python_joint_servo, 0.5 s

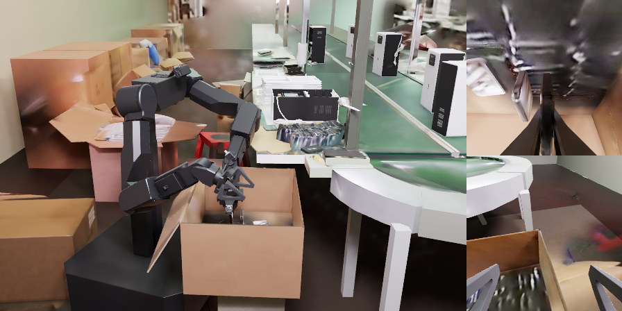R joints -10 20 -13 -108 -24 7 52, 488 -346 25, 94 2 -34, 2 -100 1, 99. L joints 70 10 -122 71 86 14 -75, 338 -84 -199, -6 29 -95, -96 -28 -2, 12. Camera 902 -1604 631, -32 88 -34, 94 34 0
right.servo_j([-0.175, 0.352, -0.234, -1.893, -0.413, 0.115, 0.905])
right.gripper.move(0.099)
left.servo_j([1.229, 0.183, -2.122, 1.237, 1.504, 0.252, -1.308])
left.gripper.move(0.012)

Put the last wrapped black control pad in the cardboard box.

left.servo_j([1.194, 0.168, -2.074, 1.188, 1.427, 0.228, -1.336])
left.gripper.move(0.000)
